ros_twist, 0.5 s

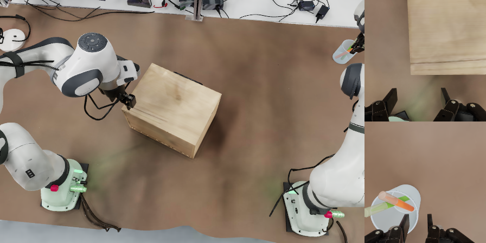R 727 -787 132, 2 -1 -100, -94 33 -3, 32. L 244 262 293, 1 0 -100, -37 -93 0, 70. Camera -174 1 1164, 39 3 -92, 9 -100 1

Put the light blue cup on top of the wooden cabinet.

right_twist: {linear: {x: 0.002, y: 0.000, z: -0.051}, angular: {x: 0.00, y: 0.00, z: 0.00}}
right_gripper: {position: 0.032}
left_twist: {linear: {x: 0.000, y: 0.000, z: 0.000}, angular: {x: 0.00, y: 0.00, z: 0.00}}
left_gripper: {position: 0.070}
